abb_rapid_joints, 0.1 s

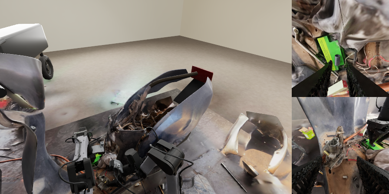R joints 19 100 30 39 -47 -22, 312 35 73, 33 87 -36, 94 -35 -1, 85. L joints -11 148 140 -75 5 88, 510 84 38, 9 -10 -99, -98 17 -11, 35. Camera -206 107 920, 72 -44 -54, -52 -85 0
T_ROB_R: MoveAbsJ [19.2,99.6,30.2,39.3,-46.9,-22.1], vmax, fine, tool0;
T_ROB_R: g_MoveTo 84.5;
T_ROB_L: MoveAbsJ [-11.2,148.4,139.6,-74.8,5.2,88.1], vmax, fine, tool0;
T_ROB_L: g_MoveTo 34.8;

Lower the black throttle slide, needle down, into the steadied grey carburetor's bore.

T_ROB_R: MoveAbsJ [19.7,101.3,31.5,39.0,-47.8,-22.9], vmax, fine, tool0;
T_ROB_R: g_MoveTo 83.8;
T_ROB_L: MoveAbsJ [-10.9,150.2,140.6,-74.2,6.0,90.8], vmax, fine, tool0;
T_ROB_L: g_MoveTo 33.8;
